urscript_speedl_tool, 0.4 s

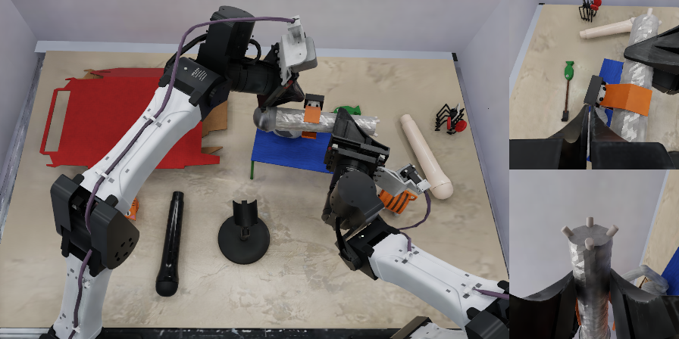R 185 622 382, 32 0 95, 6 100 -2, 36. L 104 610 432, 92 37 15, 13 8 -99, 0. Camera 862, 3 91 41, 100 -3 0

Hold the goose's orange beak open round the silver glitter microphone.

speedl(in_tool([0.003, -0.001, 0.000, 0.00, 0.00, 0.00]), a=5) # right
rq_move(196) # right
speedl(in_tool([0.000, -0.001, 0.000, 0.00, 0.00, 0.00]), a=5) # left
rq_move(255) # left
